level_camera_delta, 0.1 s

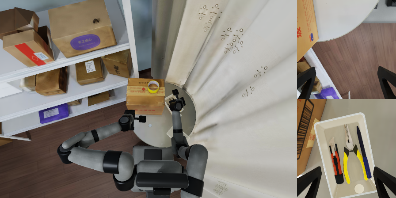R 222 1210 419, -11 93 36, 96 0 29, 74. L -124 1068 229, 1 100 1, -2 1 -100, 89. Camera 1333, 0 94 35, 100 0 0

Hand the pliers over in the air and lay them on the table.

R498523503494510506457 L500500500500500500500
